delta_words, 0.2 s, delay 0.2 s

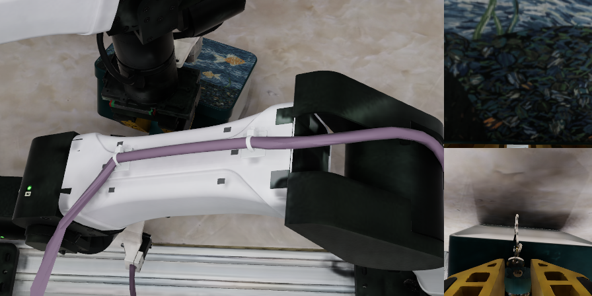R -79 624 244, 21 73 65, -97 6 25, 18. L -73 614 271, 1 99 -15, 97 -5 -25, 23. Camera 709, 0 93 37, 100 0 0

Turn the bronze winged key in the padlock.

R right 2 down 5 near 5 tipnear 1 tipright 1 close 2 L right 1 down 2 near 8 tipnear 2 close 23
